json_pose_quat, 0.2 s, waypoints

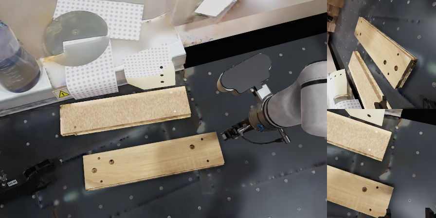R 317 -210 149, 21 2 -98, 25 -97 3, 62. L 360 250 74, 29 -77 -57, -33 47 -82, 62. Camera 155 21 781, 38 -11 -92, -28 -96 0
{"right": {"position": [0.317, -0.210, 0.149], "rotation": [0.003, 0.987, 0.126, 0.104], "gripper": 0.062}, "left": {"position": [0.360, 0.250, 0.074], "rotation": [0.052, -0.223, 0.856, -0.463], "gripper": 0.062}}

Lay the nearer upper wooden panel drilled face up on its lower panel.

{"right": {"position": [0.316, -0.200, 0.140], "rotation": [0.006, 0.987, 0.132, 0.095]}, "left": {"position": [0.359, 0.247, 0.073], "rotation": [0.055, -0.196, 0.861, -0.465]}}
